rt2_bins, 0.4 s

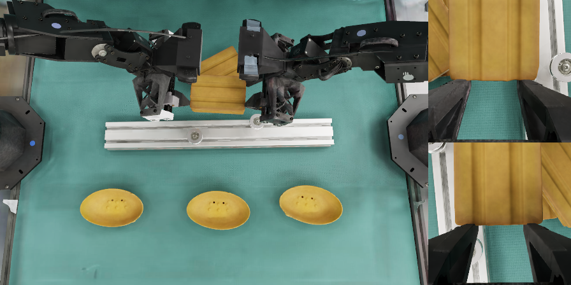R 76 -67 126, 3 51 -86, 100 -7 -1, 38. L 83 56 123, -3 -50 -86, -100 7 -1, 38. Camera -130 0 681, 20 0 -98, 0 -100 -1

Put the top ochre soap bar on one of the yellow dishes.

0 91 128 128 128 130 122 110 93 129 128 127 129 125 107
